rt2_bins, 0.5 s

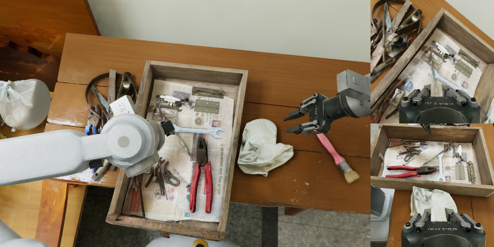R 415 -156 175, -1 51 -86, 100 1 -1, 30. L 380 149 133, 42 -11 -90, 48 -82 32, 25. Camera 89 61 951, 36 4 -93, 12 -99 0

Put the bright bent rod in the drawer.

1 128 128 128 128 128 128 180 128 128 128 128 128 128 192
